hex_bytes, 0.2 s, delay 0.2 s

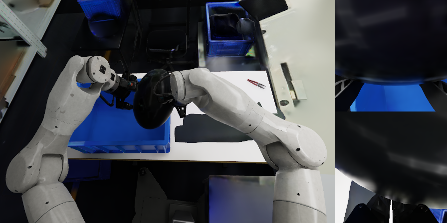R -13 608 332, -22 94 27, -18 -31 93, 0. L -183 605 368, 31 94 16, -18 22 -96, 82. Camera 874, -7 90 43, 100 8 0

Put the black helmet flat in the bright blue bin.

9957BC9ED7E67F6852FFF5D688E8E8802803856000
